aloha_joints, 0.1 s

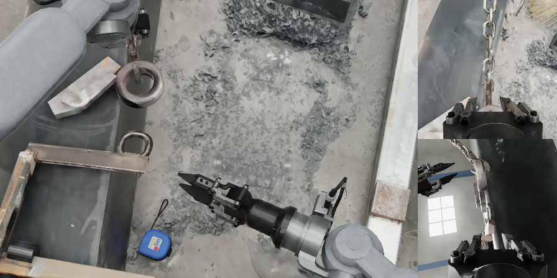R joints -65 60 -1 95 113 -25 -9, 429 23 20, 59 80 -10, -18 0 -98, 37. L joints -19 -67 55 -66 -138 41 -63, 679 85 91, 35 -2 -94, -1 -100 2, 40. Camera 126 34 973, 36 -6 -93, -17 -99 0
[-0.334, -1.168, 0.967, -1.151, -2.410, 0.709, -1.107, 0.42, -1.142, 1.045, -0.011, 1.655, 1.978, -0.445, -0.164, 0.38]

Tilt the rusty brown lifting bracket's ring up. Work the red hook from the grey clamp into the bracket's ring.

[-0.369, -1.187, 1.030, -1.112, -2.437, 0.700, -1.079, 0.41, -1.108, 1.044, -0.054, 1.630, 2.011, -0.428, -0.178, 0.37]
